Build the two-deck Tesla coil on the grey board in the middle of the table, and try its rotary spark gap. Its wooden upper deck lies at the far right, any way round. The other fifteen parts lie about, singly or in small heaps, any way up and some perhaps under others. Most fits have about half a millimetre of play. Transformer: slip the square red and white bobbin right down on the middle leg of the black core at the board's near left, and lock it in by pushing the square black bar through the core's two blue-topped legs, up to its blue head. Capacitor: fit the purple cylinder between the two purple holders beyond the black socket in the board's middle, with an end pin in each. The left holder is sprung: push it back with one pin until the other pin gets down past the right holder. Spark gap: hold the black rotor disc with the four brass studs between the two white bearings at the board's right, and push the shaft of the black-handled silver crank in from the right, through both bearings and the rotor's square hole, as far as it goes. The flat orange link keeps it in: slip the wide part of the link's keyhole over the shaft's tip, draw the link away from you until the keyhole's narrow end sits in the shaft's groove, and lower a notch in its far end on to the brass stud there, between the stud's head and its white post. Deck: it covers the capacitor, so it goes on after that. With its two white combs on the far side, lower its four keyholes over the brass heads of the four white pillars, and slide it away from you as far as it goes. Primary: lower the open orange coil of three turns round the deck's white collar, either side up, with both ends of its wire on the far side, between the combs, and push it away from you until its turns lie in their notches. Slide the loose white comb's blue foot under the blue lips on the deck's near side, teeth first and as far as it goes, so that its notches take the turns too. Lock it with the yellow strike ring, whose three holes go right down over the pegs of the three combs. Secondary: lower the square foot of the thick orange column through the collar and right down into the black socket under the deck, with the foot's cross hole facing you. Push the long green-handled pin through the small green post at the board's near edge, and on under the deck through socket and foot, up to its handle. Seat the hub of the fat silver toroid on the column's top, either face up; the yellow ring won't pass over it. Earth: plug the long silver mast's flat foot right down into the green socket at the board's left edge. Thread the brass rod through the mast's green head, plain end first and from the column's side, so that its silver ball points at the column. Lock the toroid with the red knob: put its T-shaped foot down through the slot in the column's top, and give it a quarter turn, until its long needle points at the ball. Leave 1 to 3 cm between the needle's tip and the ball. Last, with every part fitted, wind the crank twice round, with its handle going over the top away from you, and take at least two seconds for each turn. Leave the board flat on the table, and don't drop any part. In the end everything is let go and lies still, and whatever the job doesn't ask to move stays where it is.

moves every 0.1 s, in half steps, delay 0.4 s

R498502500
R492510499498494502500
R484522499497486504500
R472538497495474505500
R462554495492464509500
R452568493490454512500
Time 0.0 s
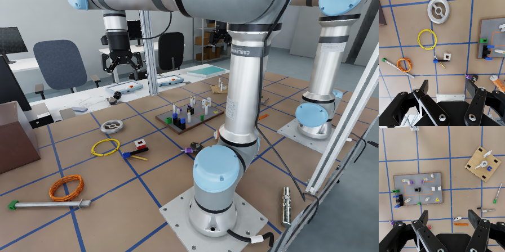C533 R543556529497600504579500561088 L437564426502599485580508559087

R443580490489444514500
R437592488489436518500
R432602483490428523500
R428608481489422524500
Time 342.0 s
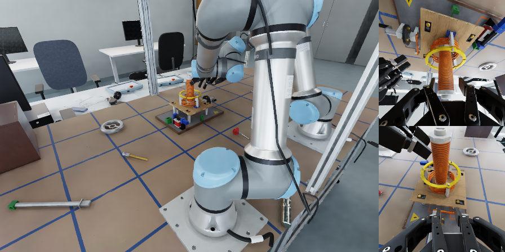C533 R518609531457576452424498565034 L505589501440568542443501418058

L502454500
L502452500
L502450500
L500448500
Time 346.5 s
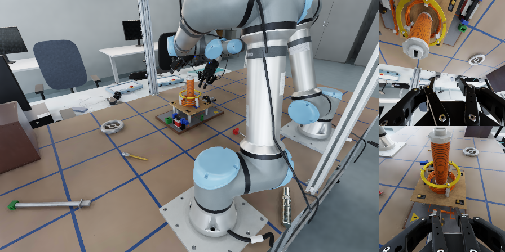C533 R518609531457576452424498565034 L471579500444578527451495413058

L277626406487482471500
L329598422490486478500
L293620389491484472500
L344594410494488479500
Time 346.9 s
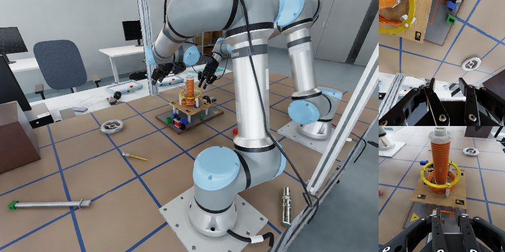C533 R518609531457576452424498565034 L447592494450585518455493411058

L314610381495484473500
L304618359498482469500
L343596382498486475500
L346596372500486476500
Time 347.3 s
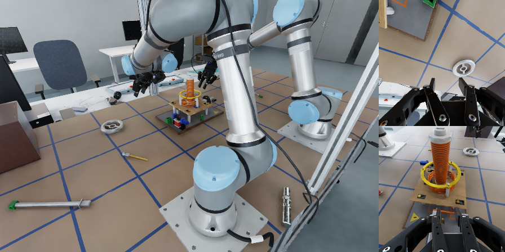C533 R518609531457576452424498565034 L424605483459590511461493408058

L369586381502486478500
L394570399503488482500
L426550427503492486500
L456532453501496492500
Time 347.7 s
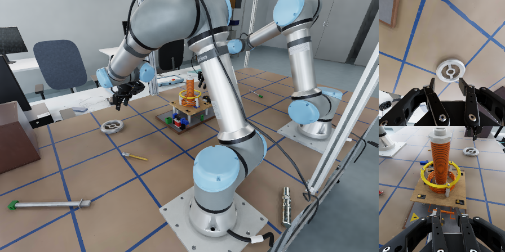C533 R518609531457576452424498565034 L403617469468594508466496406058

L476520475
L488512488
L495508493
L497506495
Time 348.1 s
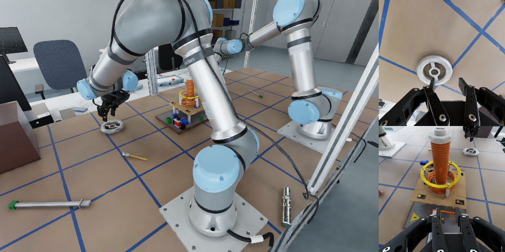C533 R518609531457576452424498565034 L391624458474596507470499405058

L498504498
hold
hold
hold
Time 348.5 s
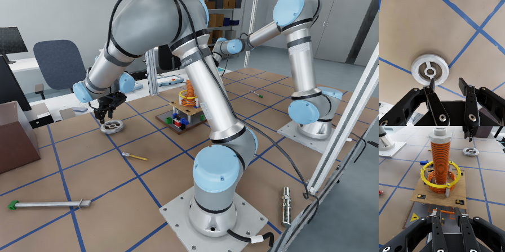C533 R518609531457576452424498565034 L390626456475597507470500405058

hold
R504500503
R516504513499508496500
R533510530499516492500
R558518549499530486500
R583524570500542478500
R608530587499554471500
R632534599500566467500
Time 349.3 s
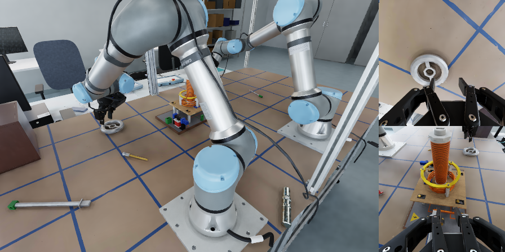C533 R519609532457577452425499566034 L390626456475597507470500405058

R657538610499578463500
R678542616499588461500
R696544615499598459500
R713544612499606459500
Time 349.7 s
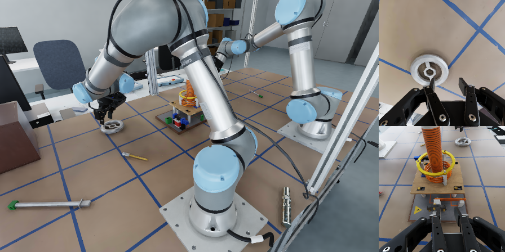C533 R529612541456581460438505578034 L390626456475597507470500405058

R727544606499614461500
R737542596499618463500
R743540583500622465500
R746536569500624467500
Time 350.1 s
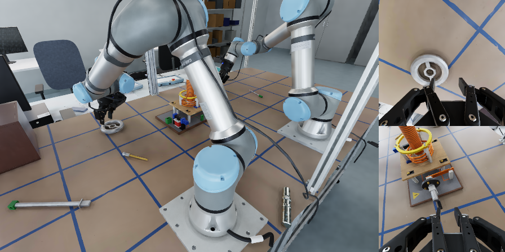C533 R551617555458588476472513595034 L390626456475597507470500405058

R742532554501624470500
R736528541503620474500
R725524527504616476500
R711520514506610481500
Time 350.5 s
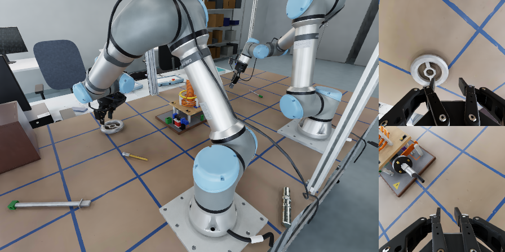C533 R579623566465594495523514596034 L390626456475597507470500405058

R690516504505602483500
R667512496507590485500
R642508491506578489500
R614506488506562491500
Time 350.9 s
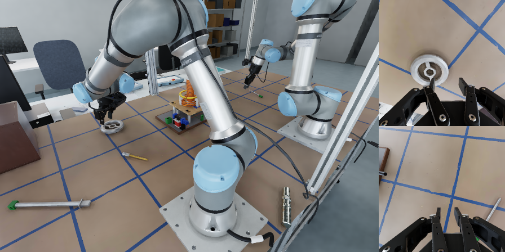C533 R607626571477597510568508573034 L390626456475597507470500405058

R583504491505544495500
R552502493503528496500
R531500496502516498500
R515500497500508498500
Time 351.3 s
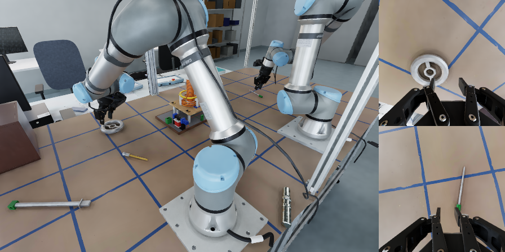C533 R627627571489598519590502544034 L390626456475597507470500405058

R509500498
R504500499
hold
hold
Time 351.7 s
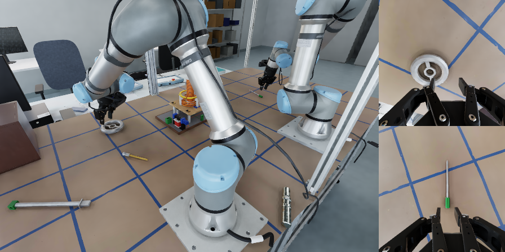C533 R633628570492597521594500533034 L390626456475597507470500405058

hold
hold
R500512502
R497524506
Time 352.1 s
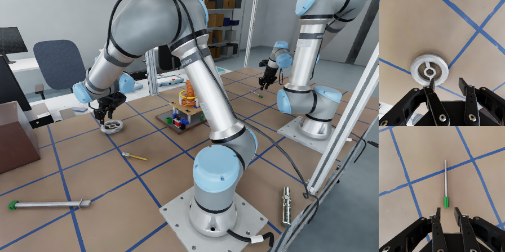C533 R633628570493597521595500533034 L390626456475597507470500405058

R497532508
R496538509
R496538509
R496538509
R497536508
R497532508
R495530507
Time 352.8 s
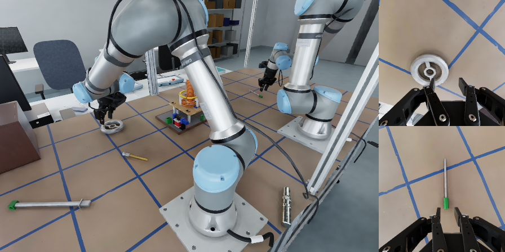C533 R633631571493597521595500532034 L390626456475597507470500405058

R495528505
R495520503
R497518504
R497516504
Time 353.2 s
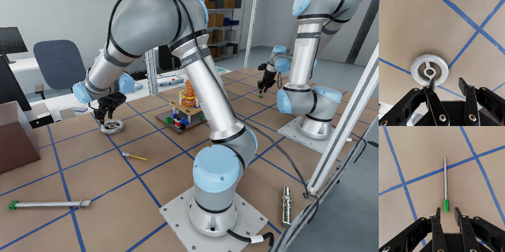C533 R633635572493597521595500532034 L390626456475597507470500405058

R497516504
R497516504
R497516504
R497516504
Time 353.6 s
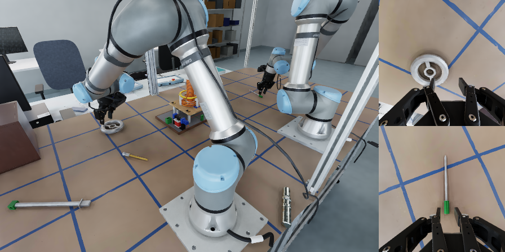C533 R633638573493597521595500532034 L390626456475597507470500405058

R497514504
R498514502
R498512502
R498510502
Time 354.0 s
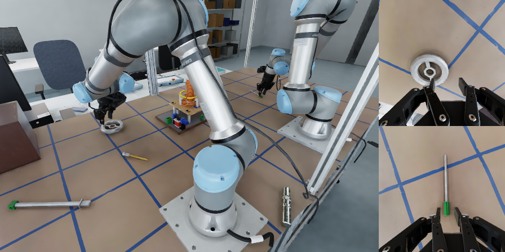C533 R633639573493597521595500532034 L390626456475597507470500405058

R498510502
R498510502
R496510501
R496510501
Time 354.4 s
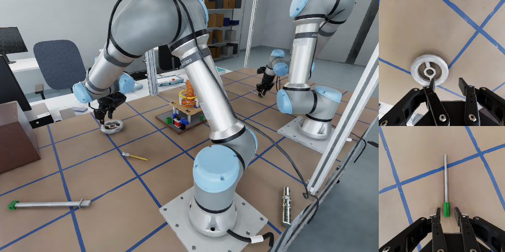C533 R633641573493597521595500532034 L390626456475597507470500405058

R496510501
R498510502
R498510502
R498510502
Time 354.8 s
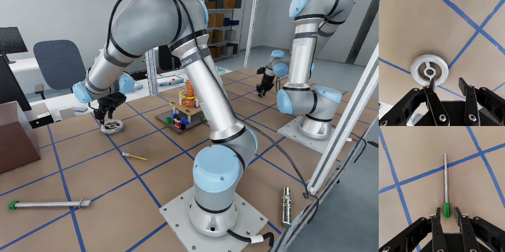C533 R632642574493597521595500532034 L390626456475597507470500405058

R498508502
R498506502
R498504502
hold
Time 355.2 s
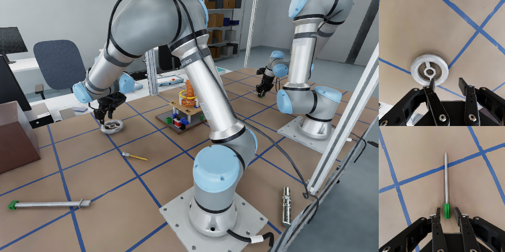C533 R632643574493597521595500532034 L390626456475597507470500405058

hold
hold
hold
hold
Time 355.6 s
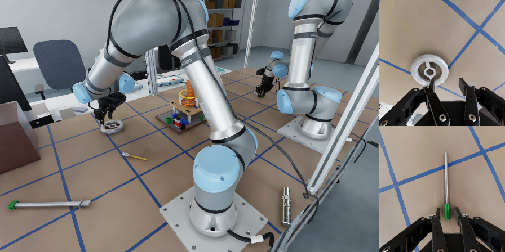C533 R632643574493597521595500533034 L390626456475597507470500405058

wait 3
R500500498500500500466
R500500498500500500466
R500500498500500500466
hold
R500500498500500500480
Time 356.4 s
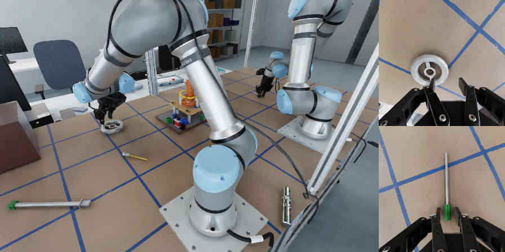C533 R632643574493597521594500533034 L390626456475597507470500405058

R500500500500500500487
R500500500500500500487
R500500500500500500487
hold
